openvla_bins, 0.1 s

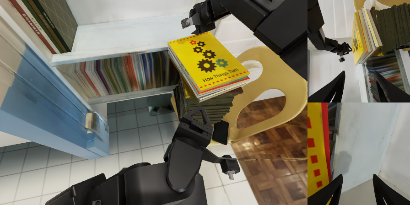R 169 -333 598, -29 -13 95, -35 -91 -23, 49. L 112 37 353, 45 -63 64, -10 68 73, 49. Base. Camera 445, -1 -50 -87

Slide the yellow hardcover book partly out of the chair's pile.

128 128 128 128 128 128 126 128 128 128 128 128 128 127 128 128 128
